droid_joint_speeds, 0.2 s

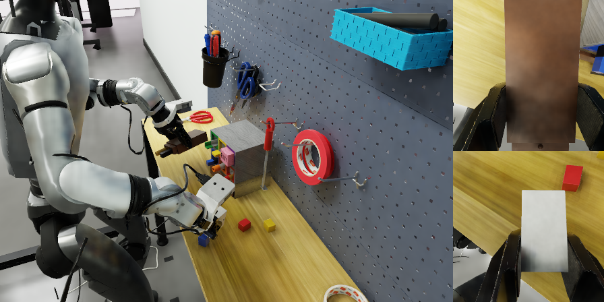R joints -24 -48 33 15 40 26 27, 266 -160 56, 40 52 -76, 62 -76 -19, 27. L joints -9 25 -14 -20 -88 32 72, 243 123 90, 47 2 -88, 49 -84 24, 51. Camera 162 -711 605, 20 81 -55, 97 -24 0

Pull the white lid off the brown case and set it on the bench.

[-0.17, 0.04, 0.08, 0.49, -0.31, -0.37, 0.09, 0.82, 0.00, 0.00, 0.00, 0.00, 0.00, 0.00, 0.00, 0.53]
